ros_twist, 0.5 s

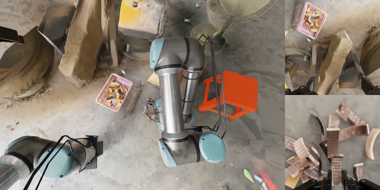R 289 -167 -430, 19 -2 -98, 32 95 4, 21. L 375 366 239, 50 -2 -87, 0 100 -2, 88. Camera 80 -1 566, 29 -7 -96, -9 -100 4

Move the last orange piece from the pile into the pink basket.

right_twist: {linear: {x: -0.006, y: 0.000, z: 0.039}, angular: {x: 0.00, y: 0.00, z: 0.00}}
right_gripper: {position: 0.036}
left_twist: {linear: {x: 0.000, y: 0.000, z: 0.000}, angular: {x: 0.00, y: 0.00, z: 0.00}}
left_gripper: {position: 0.088}
